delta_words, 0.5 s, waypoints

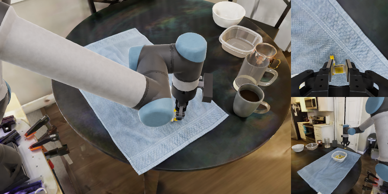R 114 675 465, 1 100 0, -18 0 -98, 21. Camera 768, 0 79 62, 100 0 0

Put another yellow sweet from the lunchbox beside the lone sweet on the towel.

R left 1 down 14 tipaway 0 close 21
